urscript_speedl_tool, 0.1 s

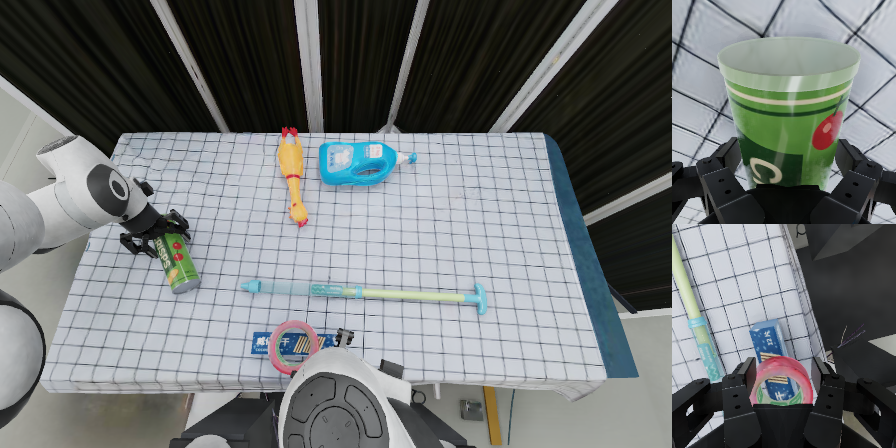R 2 544 -61, 0 100 0, -28 0 -96, 50. L -435 724 216, 18 94 -30, 86 0 51, 81. Camera 753, 1 93 36, 100 -1 0

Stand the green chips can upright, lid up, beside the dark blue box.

speedl(in_tool([0.000, 0.000, 0.000, 0.00, 0.00, 0.00]), a=5) # right
rq_move(106) # right
speedl(in_tool([0.000, 0.000, 0.000, 0.02, 0.02, -0.01]), a=5) # left
rq_move(135) # left
